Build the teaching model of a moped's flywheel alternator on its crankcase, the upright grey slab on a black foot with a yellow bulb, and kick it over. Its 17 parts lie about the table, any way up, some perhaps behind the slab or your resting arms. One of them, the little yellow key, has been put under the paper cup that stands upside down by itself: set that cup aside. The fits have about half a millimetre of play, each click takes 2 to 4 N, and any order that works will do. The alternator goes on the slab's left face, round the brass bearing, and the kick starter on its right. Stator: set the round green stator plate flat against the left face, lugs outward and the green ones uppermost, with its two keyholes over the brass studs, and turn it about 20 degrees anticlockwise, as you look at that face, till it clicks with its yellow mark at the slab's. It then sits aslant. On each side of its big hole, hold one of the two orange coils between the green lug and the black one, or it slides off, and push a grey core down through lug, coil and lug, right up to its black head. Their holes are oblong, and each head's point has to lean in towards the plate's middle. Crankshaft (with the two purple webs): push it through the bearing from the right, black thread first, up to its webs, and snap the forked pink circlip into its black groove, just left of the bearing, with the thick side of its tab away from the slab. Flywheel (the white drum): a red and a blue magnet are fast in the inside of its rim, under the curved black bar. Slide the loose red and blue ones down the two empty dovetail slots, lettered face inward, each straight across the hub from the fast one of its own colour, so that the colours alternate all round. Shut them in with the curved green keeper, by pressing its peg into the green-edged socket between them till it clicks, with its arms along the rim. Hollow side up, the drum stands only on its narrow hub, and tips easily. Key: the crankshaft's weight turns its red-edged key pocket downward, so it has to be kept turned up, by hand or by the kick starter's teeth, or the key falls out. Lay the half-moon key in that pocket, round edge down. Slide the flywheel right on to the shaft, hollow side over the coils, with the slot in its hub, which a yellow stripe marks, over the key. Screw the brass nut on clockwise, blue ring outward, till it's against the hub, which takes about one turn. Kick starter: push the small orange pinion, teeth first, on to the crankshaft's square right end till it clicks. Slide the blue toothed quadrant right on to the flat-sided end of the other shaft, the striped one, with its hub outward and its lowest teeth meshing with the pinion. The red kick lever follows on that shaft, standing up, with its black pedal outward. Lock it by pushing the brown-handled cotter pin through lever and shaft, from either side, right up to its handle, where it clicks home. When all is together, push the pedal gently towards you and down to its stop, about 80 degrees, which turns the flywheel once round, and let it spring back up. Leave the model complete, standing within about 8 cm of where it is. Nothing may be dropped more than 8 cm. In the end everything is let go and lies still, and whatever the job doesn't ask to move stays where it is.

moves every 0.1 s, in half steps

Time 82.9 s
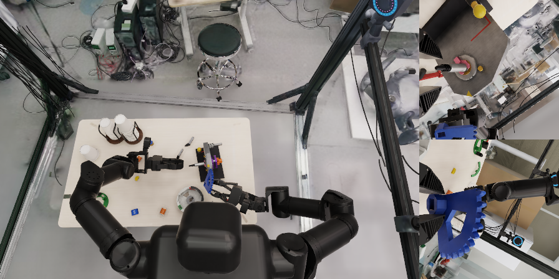C567 R495778314407501538533456583026e614730271 L466794343599512496507421440035e389718297

L520510503486498499500
L516508501490498499500
L514508503490498499500
L512508501490498499500
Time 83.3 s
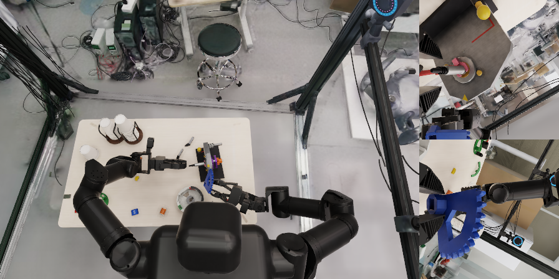C567 R495778314407501538533456583026e614730271 L470796343599511496507416447035e392719298

L514506501492498500500
L512506501492498500500
L510504501494500500500
L504504502
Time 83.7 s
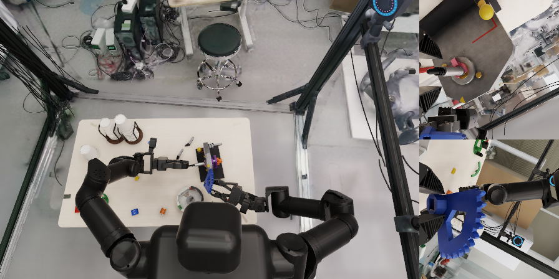C567 R495778314407501538533456583026e614730271 L472797343599511496507413451035e393720299

hold
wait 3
L506500500
L512502499
L516502499500498498500
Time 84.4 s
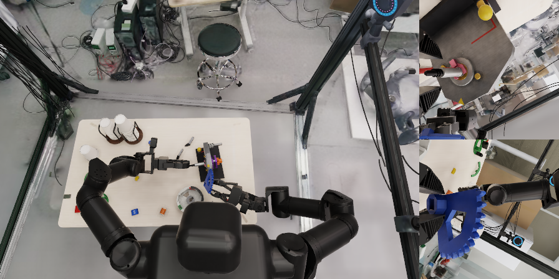C567 R495778314407501538533456583026e614730271 L473797344599511496508413451035e394720300

L516502499
L514502497
L516502499
L514502499
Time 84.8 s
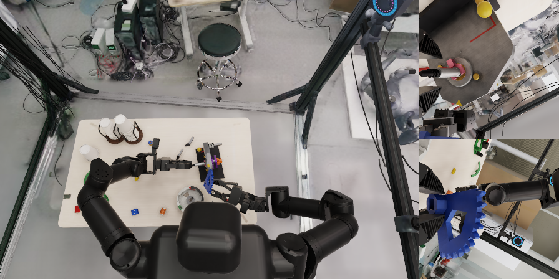C567 R495778314407501538533456583026e614730271 L476798343599510497507413451035e394721300

L514502499
L514502499
L516502499
L516502499
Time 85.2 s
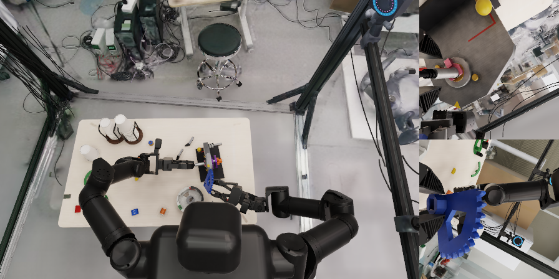C567 R495778314407501538533456583026e614730271 L479798343599510497507413451035e395721300

L510500499
L510500499
L512500501
L514500499
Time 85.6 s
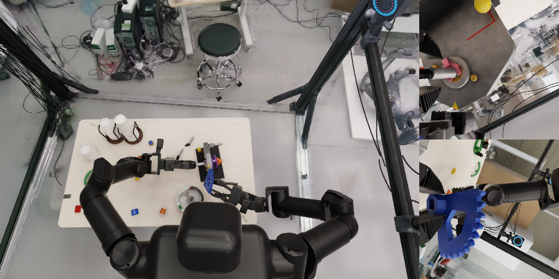C567 R495778314407501538533456583026e614730271 L481798343599510497507413451035e396722301

L510500499
L506502498500500500466
L502500500500500500466
L500500500500500500475
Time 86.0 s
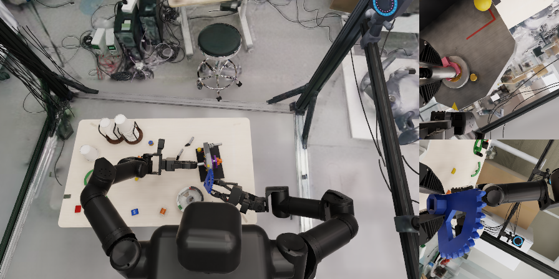C567 R495778314407501538533456583026e614730271 L482798343599510497507413451016e396722301

L500500502500500500485
L500500502500500500485
L500500500500498500485
hold
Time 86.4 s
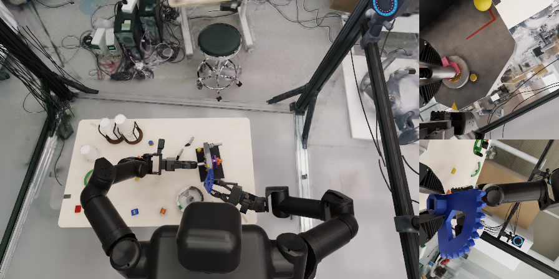C567 R495778314407501538533456583026e614730271 L482798343599510497507413451016e396722301

hold
hold
hold
R507492512514500495490 L500500502516500503490
R513484527531500488490 L500500502534500506490
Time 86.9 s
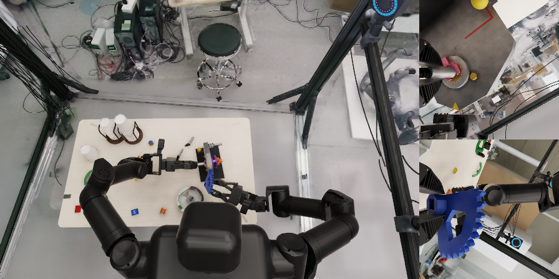C567 R496778315407501537531449580026e614729271 L482798343599512498508418444016e395722300

R523482551537502486490 L500500502540500506490
R527484562537500488490 L500500502538500504490
R534494570533500488490 L498500500534500504490
R534498572529502490490 L498500500530498504490
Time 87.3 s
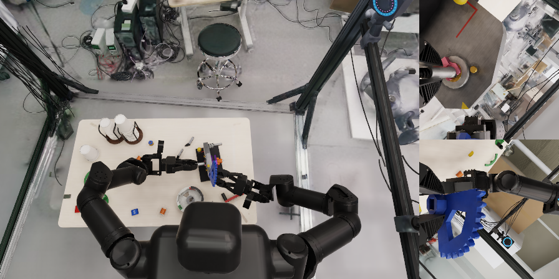C567 R502776327407501537526429565026e615726274 L482799343599516501511436424016e393723298

R528500566525502491490 L500500502524498503490
R527504564523500491490 L500500502522500503490
R530506566525500491490 L500500502524500503490
R532508570525502491490 L498498502526500503490
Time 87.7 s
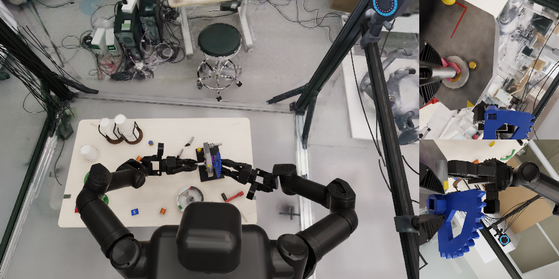C567 R508778339407501537521417552026e612725278 L482799343598518504512450414016e392723297

R520504545514502495490 L498498500516500503490
R520508545514500495490 L498498502516500503490
R523514553520498493490 L500500502522500503490
R532516572523502491490 L500500502526500503490
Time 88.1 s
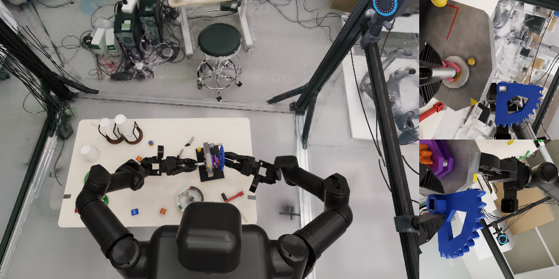C567 R513780349407500537516411542026e608726283 L482799343598519507513463408016e392724296

R521508547514502495490 L500500500516500501490
R520514545516500495490 L498500500516500501490
R521524551520500493490 L500500502524500503490
R528528566525502489490 L500498502526500503490
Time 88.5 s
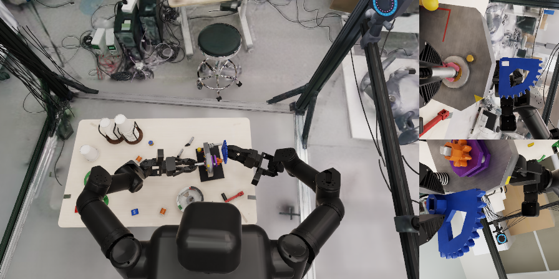C567 R518784359407500537512405529026e602729289 L482799343598520510514478404016e392725295

R529534560527500489490 L500500502528500504490
R525538553527500489490 L500500502528500504490
R520540543521502489490 L500500502524500503490
R511522525510502495490 L500500502512500503490
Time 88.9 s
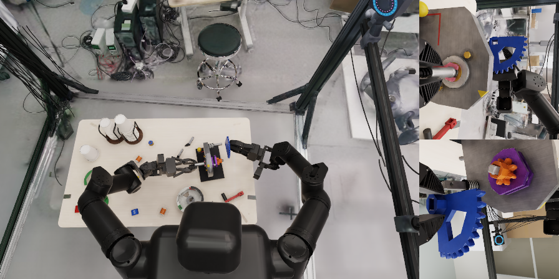C567 R522791368407500537505401514026e591732296 L482799343597520513514495401016e392727295

R505522516510500495490 L500498502514500503490
R501526512514500495490 L500498502520500503490
R499528512514500495490 L500500502520500503490
R502524508510500497490 L500500502516500503490
